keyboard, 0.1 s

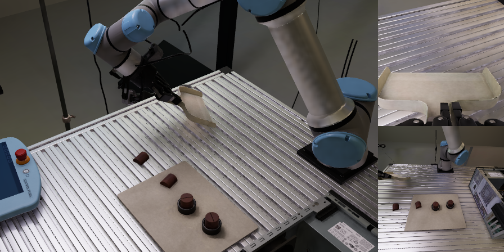R -44 796 1150, 66 74 13, 20 -1 -98, 4. Camera 891, 0 62 79, 100 0 0

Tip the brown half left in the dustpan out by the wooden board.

> x4
